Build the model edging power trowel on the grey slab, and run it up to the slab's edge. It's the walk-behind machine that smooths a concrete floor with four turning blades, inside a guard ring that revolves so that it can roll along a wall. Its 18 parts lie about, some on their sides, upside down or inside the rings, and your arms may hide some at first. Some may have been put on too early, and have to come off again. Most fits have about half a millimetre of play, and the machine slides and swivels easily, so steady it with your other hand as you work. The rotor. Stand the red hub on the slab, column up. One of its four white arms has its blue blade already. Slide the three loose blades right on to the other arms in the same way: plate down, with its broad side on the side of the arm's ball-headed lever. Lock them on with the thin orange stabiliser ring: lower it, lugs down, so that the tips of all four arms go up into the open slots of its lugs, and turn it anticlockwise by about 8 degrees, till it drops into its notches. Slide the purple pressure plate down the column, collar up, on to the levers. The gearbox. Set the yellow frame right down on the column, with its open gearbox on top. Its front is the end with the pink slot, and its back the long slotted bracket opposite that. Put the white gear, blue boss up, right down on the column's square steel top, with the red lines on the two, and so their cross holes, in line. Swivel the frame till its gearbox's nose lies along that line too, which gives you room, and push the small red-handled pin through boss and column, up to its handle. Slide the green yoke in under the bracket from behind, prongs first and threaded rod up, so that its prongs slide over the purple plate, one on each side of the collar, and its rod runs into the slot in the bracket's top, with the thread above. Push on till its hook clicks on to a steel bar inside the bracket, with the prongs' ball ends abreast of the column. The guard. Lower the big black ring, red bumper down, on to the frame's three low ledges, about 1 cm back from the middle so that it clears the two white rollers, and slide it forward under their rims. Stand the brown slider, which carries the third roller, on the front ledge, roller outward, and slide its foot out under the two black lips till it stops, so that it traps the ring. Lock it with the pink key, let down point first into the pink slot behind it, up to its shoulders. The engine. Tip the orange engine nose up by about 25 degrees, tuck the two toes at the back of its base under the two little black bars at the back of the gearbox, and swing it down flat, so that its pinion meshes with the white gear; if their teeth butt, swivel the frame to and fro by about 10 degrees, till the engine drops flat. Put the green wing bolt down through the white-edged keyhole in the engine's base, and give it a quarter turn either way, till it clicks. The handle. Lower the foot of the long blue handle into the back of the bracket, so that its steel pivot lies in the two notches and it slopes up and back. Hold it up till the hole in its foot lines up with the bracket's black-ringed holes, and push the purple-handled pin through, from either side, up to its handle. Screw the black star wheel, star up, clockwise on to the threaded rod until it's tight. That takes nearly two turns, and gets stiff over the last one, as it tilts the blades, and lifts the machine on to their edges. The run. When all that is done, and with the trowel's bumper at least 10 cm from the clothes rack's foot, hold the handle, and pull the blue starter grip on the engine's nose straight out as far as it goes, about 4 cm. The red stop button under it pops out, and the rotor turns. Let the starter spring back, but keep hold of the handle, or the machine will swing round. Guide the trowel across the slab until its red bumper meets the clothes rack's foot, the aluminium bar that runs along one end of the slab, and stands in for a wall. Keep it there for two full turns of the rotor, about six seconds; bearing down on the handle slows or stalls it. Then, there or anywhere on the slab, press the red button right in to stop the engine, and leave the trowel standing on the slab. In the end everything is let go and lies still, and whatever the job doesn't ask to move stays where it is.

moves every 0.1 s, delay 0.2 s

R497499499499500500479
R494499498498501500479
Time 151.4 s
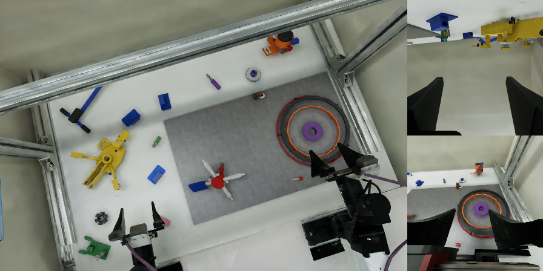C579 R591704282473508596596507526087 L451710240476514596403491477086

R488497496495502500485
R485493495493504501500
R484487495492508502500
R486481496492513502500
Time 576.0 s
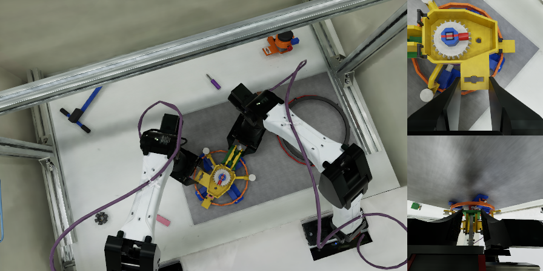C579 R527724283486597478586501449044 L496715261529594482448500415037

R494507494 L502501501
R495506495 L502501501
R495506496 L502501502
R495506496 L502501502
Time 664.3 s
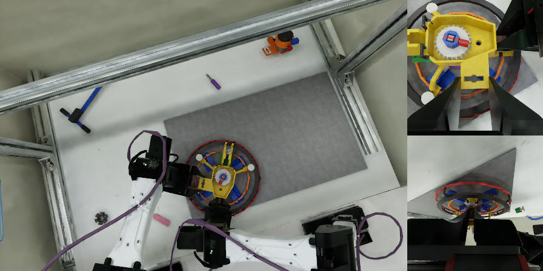C579 R512723242505596527402500521012 L497715256545589491478501402037

R490506484497497502490
R490506484497497502490
R490506484497497502490
R490506485497497502490
R490506484497497502490
R490506485497497502490
R491505487497498502490
R492505488497498502490
R493505491497499502490
R494505494497499502490
R494505494497499502490
R495504494497499502490
R496504496497500502490
R496504496497500502490
R496504496497500502490
R496504496497500502490
R496504496497500502490
R496504496497500502490
R496504496497500502490
R496504496497500502490
R496504496497500502490
R495505496497500502490
R495505496497501502490
R495505496497501502490
R495505496497501502490
R495505496497501502490
R495505496497501502490
R495505496497501502490
R495505496497501502490
R495505496497501502490
R495505496497501502490
R494505496497501502490
R494505496497500502490
R494505496497500502490
R494505496497500502490
R494505496497500502490
R494505496497501502490
R494505496497500502490
R494505496497500502490
R494505496497500502490
R494505496497500502490
R494505496497500502490
R494505496497500502490
R494506495497500502490
R494506494497500502490
R493506492497499502490
R492506489497498502490
R491506487497498502490
R491506485497497502490
R490506484497497502490
R490506484497497502490
R490506484497497502490
R490506484497497502490
R490506484497497502490
R490506484497497502490
R490506484497497502490
R490506485497497502490
R490506485497497502490
R490506484497497502490
R491505487497498502490
R492505489497498502490
R493505491497499502490
R494504494497499502490
R494504494497499502490
R495504494497499502490
R496504496497500502490
R496504496497500502490
R496504496497500502490
R496504496497500502490
R496504496497500502490
R496504496497500502490
R496504496497500502490
R496504496497500502490
R496504496497500502490
R495504496497500502490
R495505496497501502490
R495505496497501502490
R495505496497501502490
R495504496497501502490
R495504496497501502490
R495504496497500502490
R495504496497500502490
R495504496497500502490
R495504496497500502490
R495505496497500502490
R494505496497500502490
R494505496497500502490
R494505496497500502490
R494505496497500502490
R494505496497500502490
R495505496497500502490
R494505496497500502490
R494505496497500502490
R494505496497500502490
R495505496497500502490
R495505496497500502490
R494505495497500502490
R494505494497500502490
R493505492497499502490
R492505490497498502490
R492505487497498501490
R491505485497497502490
R491505484497497502490
R490505484497497501490
R491505484497497501490
R491505484497497502490
R491505485497497502490
R491505485497497502490
R491505485497497502490
R491505485497497502490
R491505485497497502490
R491505485497497502490
R492505487497497502490
R492505488497498502490
R493504491497499502490
R494504494497499502490
R495504494497499502490
R495504494497499502490
R496503496497500502490
R496503496497500502490
R496503495497500502490
R496503495497500502490
R496503495497500502490
R496503495497499502490
R496503496497499502490
R496503495497499502490
R496503495497500502490
R496504496497500502490
R495504496497500502490
R495504496497500502490
R495504496497500502490
R495504496497500502490
R495504496497500502490
R495504496497500502490
R495504496497500502490
R495504496497500502490
R495504496497500502490
R495504496497500502490
R495505496497500502490
R495505496497500502490
R495505496497500502490
R495505496497500502490
R495505496497500502490
R495504496497500502490
R495504496497500502490
R495505496497500502490
R495504496497500502490
R495505496497500502490
R495505496497500502490
R494505495497500502490
R494505494497500502490
R493505491497499502490
R493505489497498502490
R492505487497498502490
R491505485497497502490
R491505483497497502490
R491505483497497502490
R491505484497497502490
R491505484497497502490
R491505484497497502490
R491505485497497502490
R491505485497497502490
R491505486497497502490
R494500490
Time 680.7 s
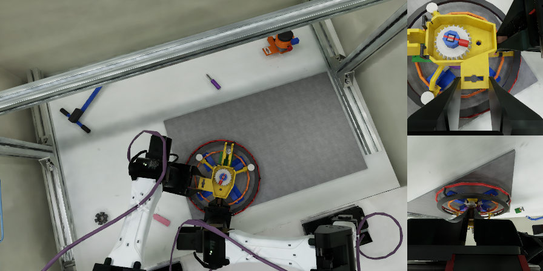C579 R512724241505596527402500520012 L497715255545589491479501402037

R495500490
R495500490
R495500491
R495500492
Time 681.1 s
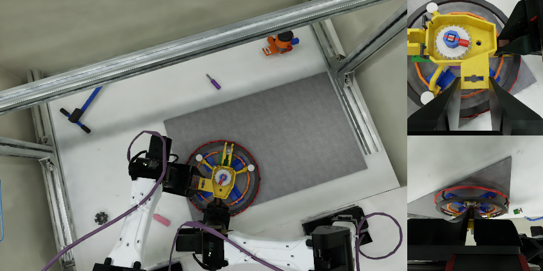C579 R511725240505596527402499519012 L497715255545589491479500402037

R496500492
R496501492
R496500494498499501490
R497500496498500501490 L500500502
R499500499 L500500502
R500499502498502501490 L500500502
R500499502498502501490
R501499504498502501490
R502499505498503501490
R502499505498503501490
R502499505498503501490
R502499504498502501490
R501499504498502501490
R501499503
R502498503
R502498503
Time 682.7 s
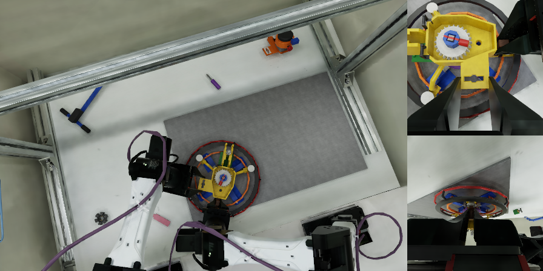C579 R511725240504596527402499520012 L497715255545589491478501403037

R502499503
R502499503
R502500503
R502500502
R502500501
R502500499498500500490
R501500497
R501500495
R501500494498499500490
R501500495
R501500496
R501500496
R501500496
R501500496
R501500496
R501500496
R501500496
R501500496
R501501496
R501501496
R501501496
R501500496
R501501496
R501501496
R501500496
R501500496
R501501496
R501500496
R501499495
R501498495
R501497496
R501497495
R501497495
R501497496
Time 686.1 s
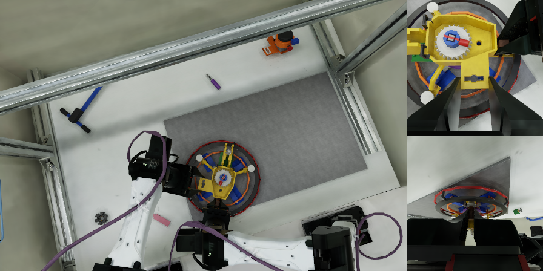C579 R511725240504596527402499520012 L497715255545589491478501402037

R501497496
R501497496
R501497496
R501497496
R501497496
R501496495
R502495495
R502495496
R503494496
R503494496
R503494496
R503494496
R503494496
R502494496
R502494496
R501495496
R501495499
R501495502
R501495502
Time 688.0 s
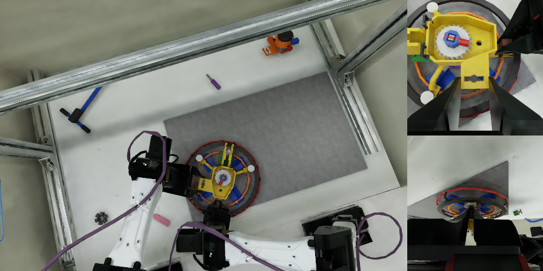C579 R511725239504597523402499520012 L497715255545589490479500402037

R501496502
R501496502
R501496502
R501496502
R501496502
R501496502
R501496503
R501496503
R501497503
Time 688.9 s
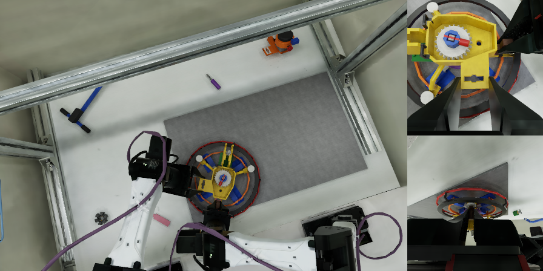C579 R511724238504597523402499520012 L497715255545589490479499402037

R501497503
R501497503
R501497503
R501498503
R501498503
R501498503
R501499503
R500499502
R500499502
R500500502
R500501502
R500501502
R500502502
R500502502500501500526
R500502502500501500526
R500502502500500500524
R498506500
R498509499
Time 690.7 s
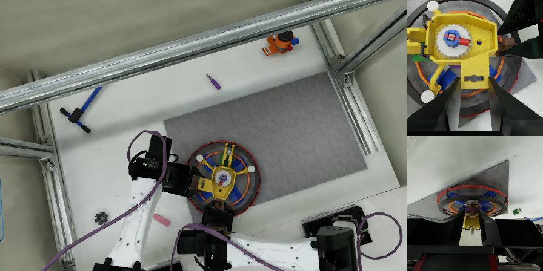C579 R512723238504597524402499519036 L497716255545589491477501403037

R498509499
R498509499
R498508498
R498507498
R499501496
R500496494
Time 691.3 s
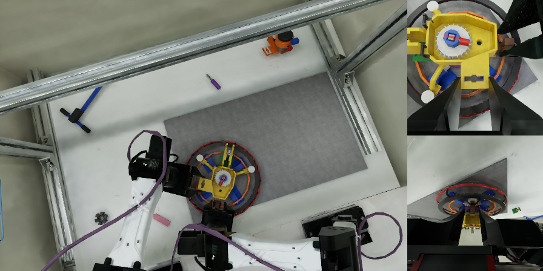C579 R511722238503597524402498519037 L497716255545589491477502403037

R500483492
R500470490
R501464489
R505464489499500497500
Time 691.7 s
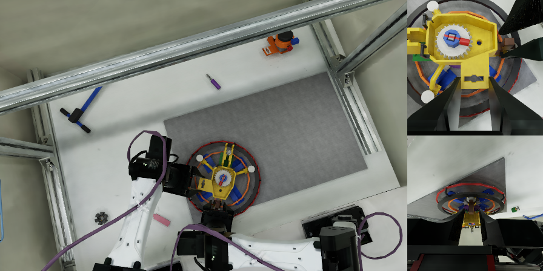C579 R510720238502597524402497519037 L497716255545589491478501402037

R509475492499502497500
R510484495498504497500
R505493496496508501505
R499497496495511505505
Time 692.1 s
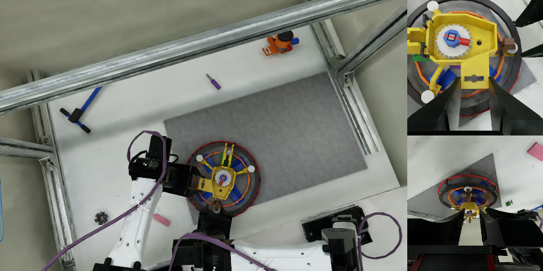C579 R508710236500597524402496518037 L497716255545589491478501402037

R492500494493516511500
R486501493491519515500
R482502493490522518500
R481503494489523519500
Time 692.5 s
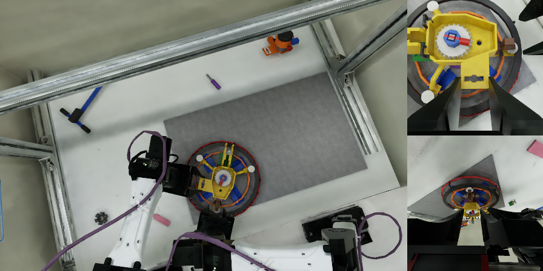C579 R508710234499598521404493525042 L497716255545589491478501402037

R482503494489524520500
R481502494488524521500
R480498493488524522500
R477496493488524523500
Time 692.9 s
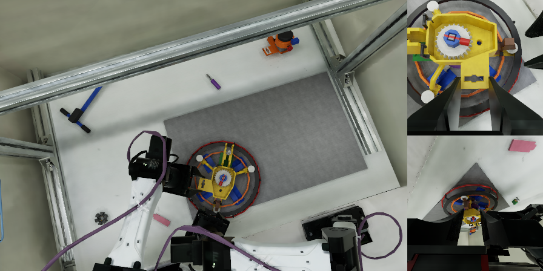C579 R504714233489598516412483544042 L497716255545589491478501402037

R476495494488524523500
R476496494488524523500
R475496493488524524500
R474495492488524524500
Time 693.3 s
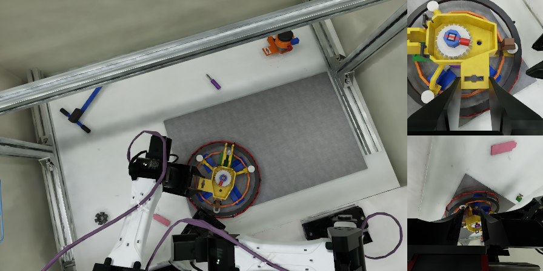C579 R500716231476596512426474562042 L497716255545589491478501402037

R473494492488524525500
R471492491488524526500
R471492491488524526500
R470490491488524526500
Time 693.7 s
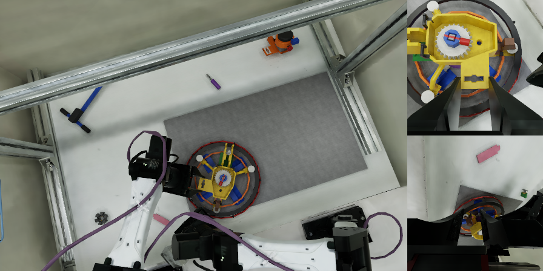C579 R496719230464593511445469577042 L497716255545589491478501402037

R469489493488524526500
R469488493489524527500
R470487493490524527500
R470486492490524527500
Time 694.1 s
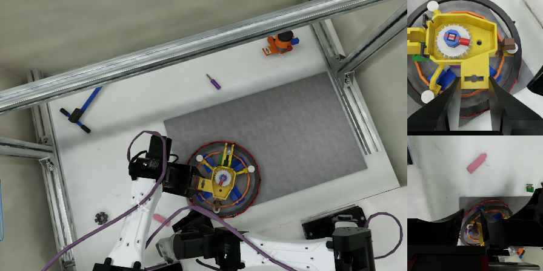C579 R491722228451587512468470590042 L497716255545589491478501402037

R468484493490524528500
R468484494490524528500
R469485495489524528500
R470486495489524527500
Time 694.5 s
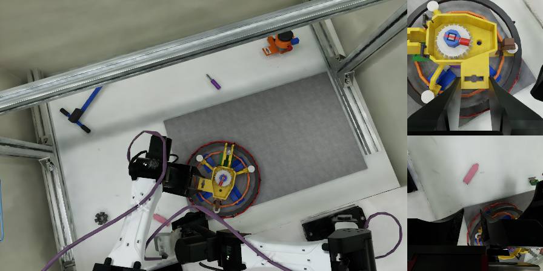C579 R486724226441579517491473596042 L497716255545589491478501402037

R471488495489525527500
R471491496489525526500
R472496496490525525500
R474501497490524523500
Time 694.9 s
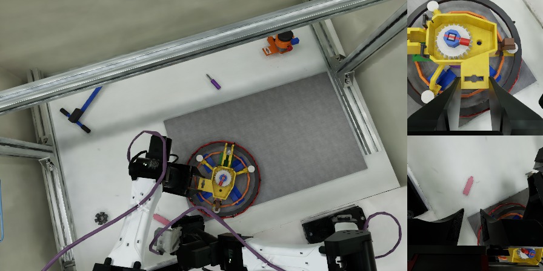C579 R481722225430567525516481597042 L497716255545589491478501402037

R479505499491522520500
R482504500492519518500
R486504501494515515500
R489505501496511512500
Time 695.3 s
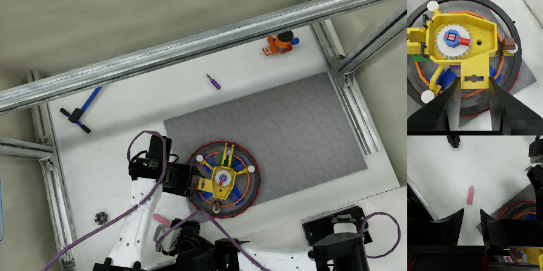C579 R475724223426558534536492593042 L497716255545589491478501402037

R492508501497507509500
R494509501498505507500
R495510501498504506500
R495510501499503505500
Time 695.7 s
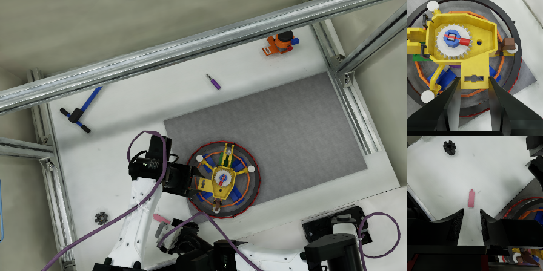C579 R473725223425553538544498590042 L497716255545589491478501402037

R495509500499503505500
R496507500499503504500
R496504501499503504500
R496502500499503504500
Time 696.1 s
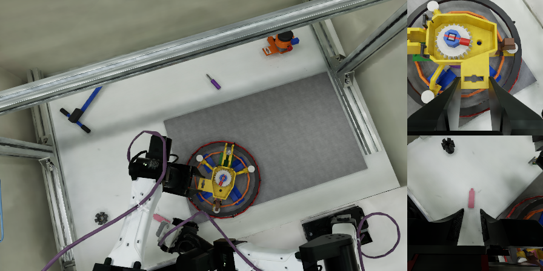C579 R473728223424553539545499589042 L497716255545589491478501402037

R496501501500502504500
R496501501500502504500
R496501500500502504500
R497502500500502503500
R499502500
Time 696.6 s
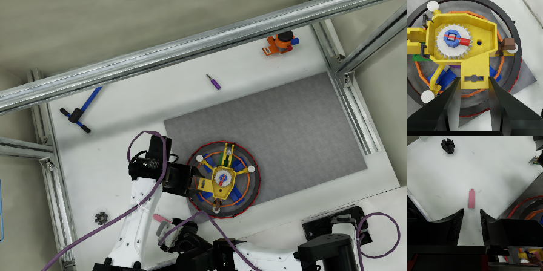C579 R472728223424552539545500589042 L497716255545589491478501402037

hold
hold
hold
hold
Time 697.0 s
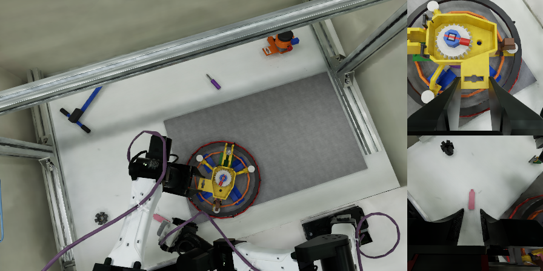C579 R472729223424550540547501588042 L497716255545589491478501402037

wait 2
R496504502500501500500
R491508505
R491507505
R487506507
R483498506499501503500
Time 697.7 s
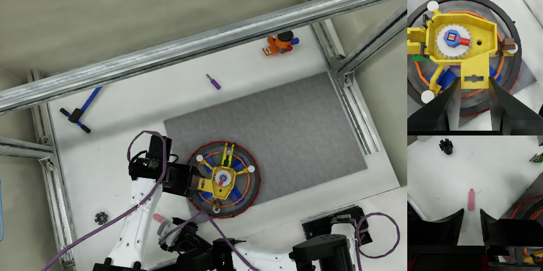C579 R472731224424551541547500588042 L497716255545589491478501402037

R480493507499502504500
R481495508499502504500
R484496509499502503500
R486497510
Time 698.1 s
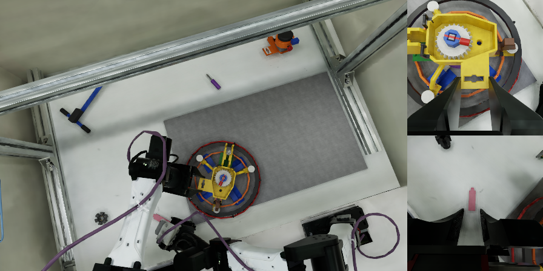C579 R470735223425552541547499588042 L497716255545589491478501402037

R487499511
R487501511
R490501510
R493501508
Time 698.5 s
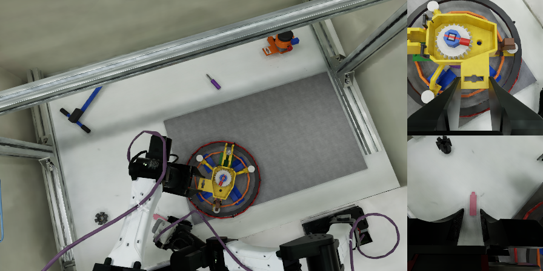C579 R467735224424550541548501588042 L497716255545589491478501402037

R495501507
R496501506
R496501507
R496501506
R496501506
R498501503
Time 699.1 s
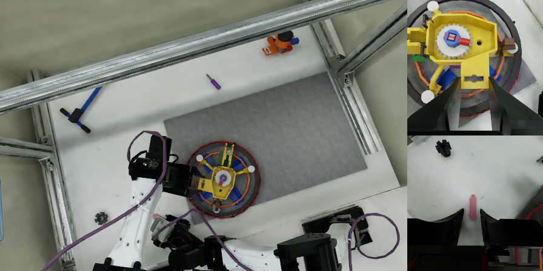C579 R465735226424549542549502587042 L497716255545589491478501402037

hold
R501501498
R501501498
R501501498
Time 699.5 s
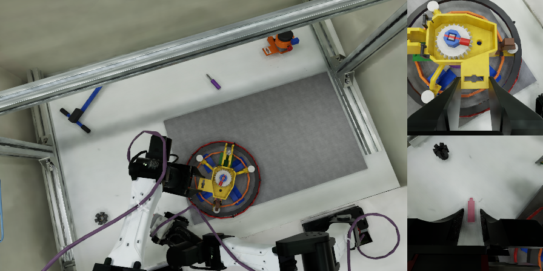C579 R464735227424549543550502587042 L497716255545589491478501402037

R502501498
R501501498
R501501498
R501501498
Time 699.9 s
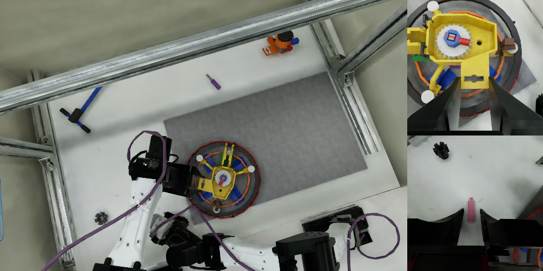C579 R464735227424550542549502587042 L497716255545589491478501402037

R501501498
R501501498
R501501499
hold
R501501499
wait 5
R501500500500500499460
R501501499500500499460
R501501500500500499471
R501501500500500500484
R501501500500501500484
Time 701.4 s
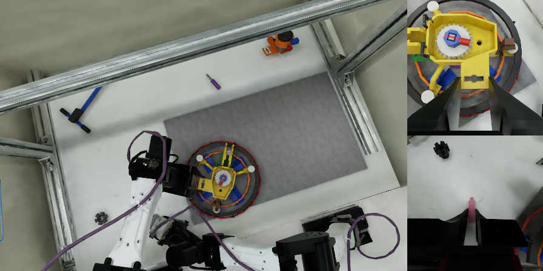C579 R464735227424550542549501587017 L497716255545589491478501402037

R501501500500500500484
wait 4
R501496500 L500500500500500500527
R501490500 L500500500500500500527
R502485500501500499490 L500499500500500500527
R503480501 L497500500
R505478502504498495490 L493496500
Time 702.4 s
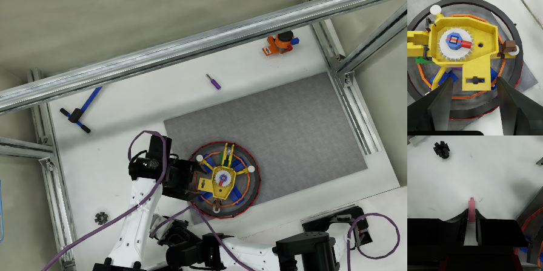C579 R465735227424550542549501587017 L498715255547588491478502402061

R505475504506497493490 L490491500499500503500
R507472505510494489490 L487484499499499503500
R508469506514492486490 L485479496498500503500
R510467507516489484490 L484481494498500504500
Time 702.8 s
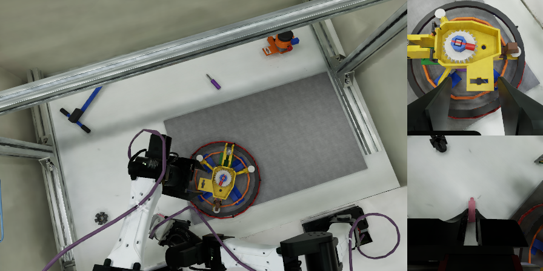C579 R467734227428555541547496588017 L498713257547588493478503402063

R511464508517488484490 L486482493498501504500
R511462508516487484490 L487489491502502505500
R510459508516487485490 L487492491506503506500
R508457508515487486490 L483494493513505509500
